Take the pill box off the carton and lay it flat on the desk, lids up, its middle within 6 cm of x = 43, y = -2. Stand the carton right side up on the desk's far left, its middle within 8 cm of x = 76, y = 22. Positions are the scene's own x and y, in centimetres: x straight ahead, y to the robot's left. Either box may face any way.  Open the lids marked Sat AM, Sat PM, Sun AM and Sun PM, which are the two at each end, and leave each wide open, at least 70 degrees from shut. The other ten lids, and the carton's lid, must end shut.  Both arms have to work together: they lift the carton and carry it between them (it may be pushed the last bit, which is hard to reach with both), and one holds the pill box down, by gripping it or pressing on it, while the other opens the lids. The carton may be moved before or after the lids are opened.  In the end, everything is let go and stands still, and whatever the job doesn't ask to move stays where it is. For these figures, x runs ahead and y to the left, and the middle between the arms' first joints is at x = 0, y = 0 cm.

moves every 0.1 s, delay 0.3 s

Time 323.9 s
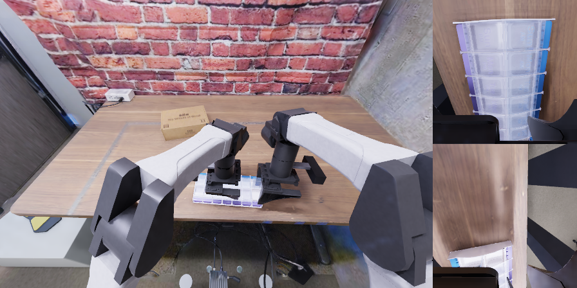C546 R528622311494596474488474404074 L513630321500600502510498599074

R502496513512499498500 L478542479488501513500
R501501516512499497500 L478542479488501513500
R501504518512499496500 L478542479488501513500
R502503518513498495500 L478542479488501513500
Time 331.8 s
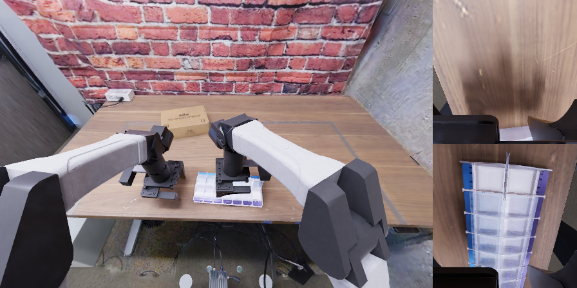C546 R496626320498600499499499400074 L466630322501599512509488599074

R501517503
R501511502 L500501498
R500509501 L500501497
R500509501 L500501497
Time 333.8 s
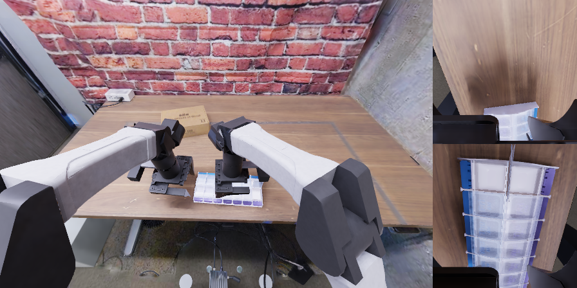C546 R496628321499600499499499400074 L476624322502599514511486598074

R500509501 L511504501
R501509501 L508508501
R500509501 L506511501
R500509501 L506514500
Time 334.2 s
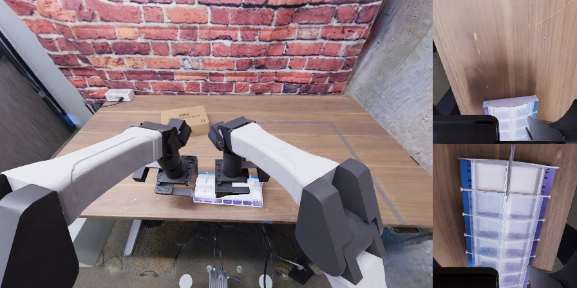C546 R496628321499600499499499400074 L480624322502599515510485598074

R500508501 L506517500
R500508501 L505518500
R500508501 L504518501
R500509501 L504518501
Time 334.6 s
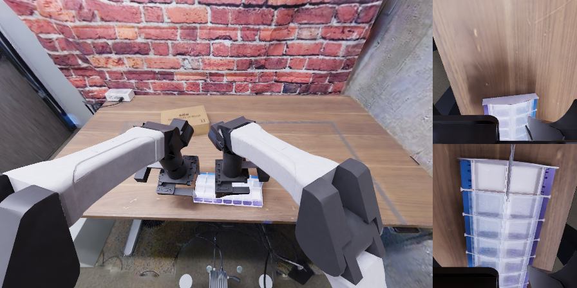C546 R496628321499600499499499400074 L480623321502599515509485598074

R500509501 L504518501
R500508501 L504518501
R500508501 L504518501
R500508501 L503518500
R500508501 L501514499
R500509501 L500508500
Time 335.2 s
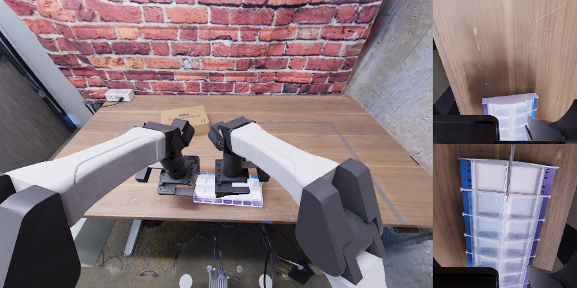C546 R496628321499600499499499400074 L481624322501599515509485598074

R500509501 L500501502
R500509501 L500499502
R500509501
R500508501
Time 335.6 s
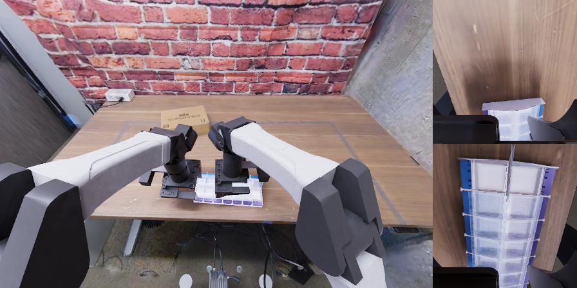C546 R496628321499600499499499400074 L481628321500599514509486599074

R500509501
R504515498498500498500 L500503501
R507521494496500496500 L500507502
R510527491494500494500 L500511501498501501500
R513533487492500492500 L499514499497501501500
R517539484491500490500 L499514498497501501500
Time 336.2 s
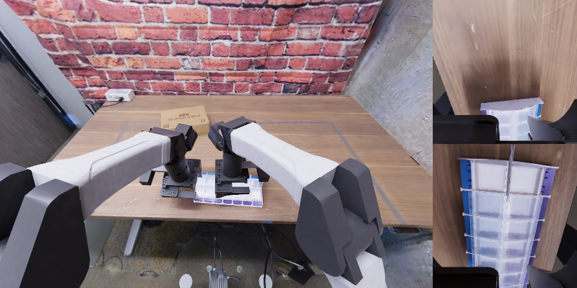C546 R496628321499600499499499400073 L481629322501599514509486599074

R520545481489500488500 L499515497496501501500
R520544481489500488500 L499518497495501502500
R520544481489500488500 L498521496495501502500
R520544481489499488500 L501521501497501501500
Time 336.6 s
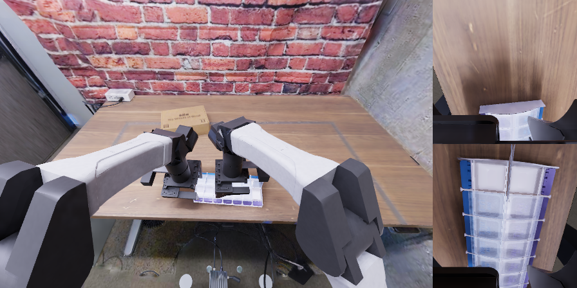C546 R496629321498600499498499400073 L481630322500599513509487599074

R520544481489500488500 L503520506499501500500
R520544481489499488500 L503517514503500500500
R520544481489500488500 L504514521507500500500
R520544481489500488500 L504509524509500499500
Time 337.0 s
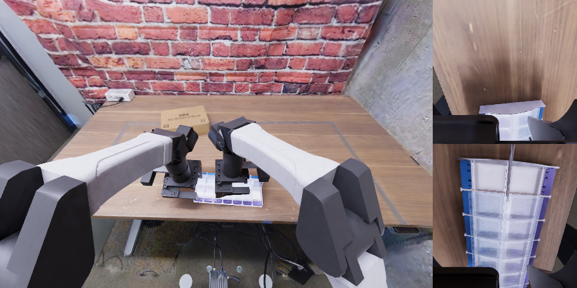C546 R496629321498600499498499400073 L481630322500599513509487599074

R520544481489500488500 L504505527511500499500
R520544481489500488500 L504501527512500499500
R520544481489499488500 L505496528513500499500
R520544481489500488500 L504492527513500499500
R520544481489500488500 L504489527514500498500
R520544481489500488500 L504484527515500498500
R520543481489499488500 L504480527516500498500
R520544481489499488500 L504476527516500498500
R520544481489500488500 L504472527517500497500
R520544481489500488500 L504469525516500497500
R520544480488499488500 L504466522515500497500
R520544480488499488500 L504463521516500496500
R520544480488499488500 L504459520516500496500
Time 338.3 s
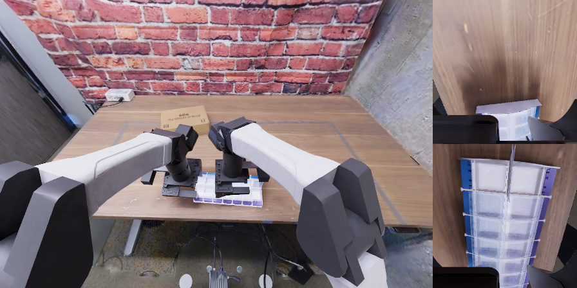C546 R496629321498600499498499400073 L481630323500599516509484598074

R520544480488500488500 L504462510511500496500
R520544480488499488500 L503468499505501496500
R520544479488500488500 L502482490498501497500
R520544479488500488500 L502494480492501497500
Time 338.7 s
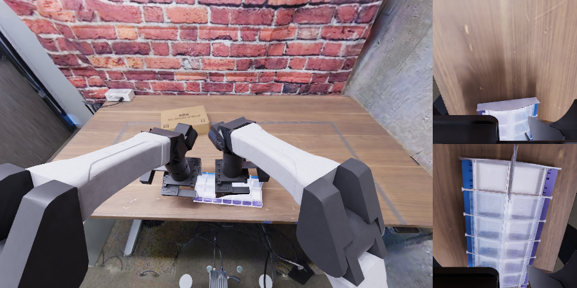C546 R496629321498600500498500400073 L481627324500598519509481598074

R520544479488499488500 L501505482490501499500
R520544479488499488500 L502515486490501499500
R520544479488500488500 L502517491492501499500
R520544480488500488500 L503516494493501499500
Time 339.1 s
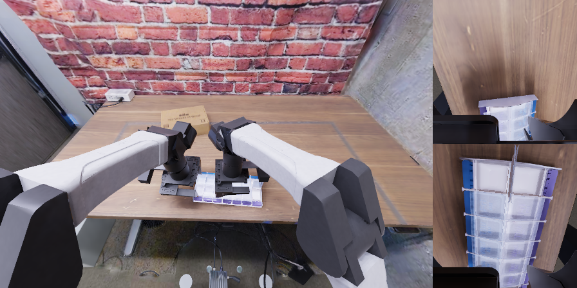C546 R496629321498600500498500400073 L481626322500598517509483598074

R520544479488500488500 L504506498497500498500
R520544479488500488500 L504501501499500497500
R520544479488499488500 L505498505501500497500
R520544479488500488500 L505495509504500497500
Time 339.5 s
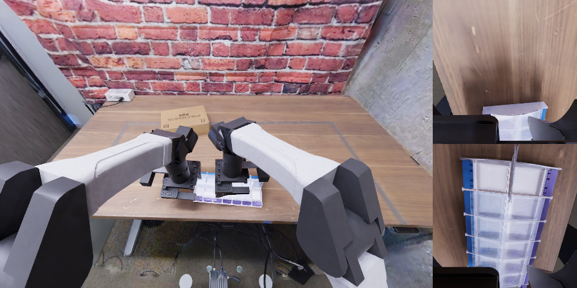C546 R496629321498600500498500400073 L481630321499599513509487599074

R520544479488500488500 L505489513507500497500
R520544479488500488500 L505482516509500496500
R520544479488500488500 L506476518511500496500
R520544479488500488500 L506470522514500495500
R520544479488500488500 L507466526517500495500
R520544479488500488500 L507461531520500495500
